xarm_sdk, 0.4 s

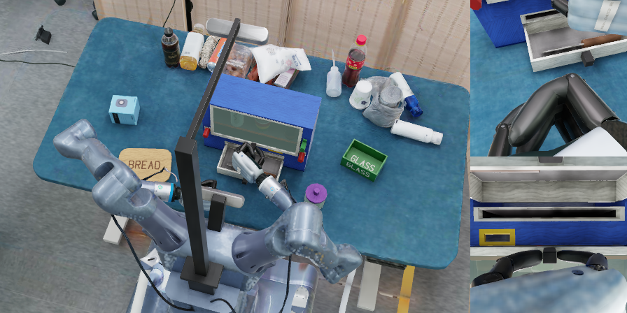R 400 -13 111, 94 -2 -34, 2 100 0, 17, tips -1 96 112, -14 114 144, -20 78 90, -37 80 83, -54 81 72. L 246 80 69, 72 -15 -68, -25 -97 -5, 24, tips -1 96 119, 19 117 149, 19 79 82, 36 83 73, 54 83 67. Camera -562 -215 1787, 47 13 -87, 26 -96 0
right.set_servo_cartesian([399.7, -12.8, 110.8, 179.2, 70.2, 178.0])
right.set_gripper_position(135)
right.move_thumb(-0.8, 96.2, 111.7)
right.move_index(-14.3, 114.5, 143.8)
right.move_middle(-19.5, 77.8, 90.3)
right.move_ring(-37.5, 79.7, 82.6)
right.move_little(-54.4, 81.0, 72.0)
left.set_servo_cartesian([246.2, 80.1, 68.8, -176.0, -47.0, -17.7])
left.set_gripper_position(195)
left.move_thumb(-0.8, 96.0, 119.4)
left.move_index(18.6, 116.7, 148.7)
left.move_middle(18.8, 79.2, 82.3)
left.move_ring(35.8, 83.2, 73.3)
left.move_little(54.3, 83.4, 66.9)

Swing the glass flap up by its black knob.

right.set_servo_cartesian([363.4, -12.4, 120.7, 180.0, 56.2, 178.8])
right.set_gripper_position(0)
right.move_index(-14.3, 114.2, 143.7)
left.set_servo_cartesian([246.2, 79.9, 68.9, -176.1, -47.1, -17.6])
left.set_gripper_position(236)
left.move_thumb(-1.0, 96.3, 118.7)
left.move_index(18.6, 116.2, 148.5)
left.move_ring(35.8, 83.1, 73.3)
left.move_little(54.4, 83.4, 67.0)
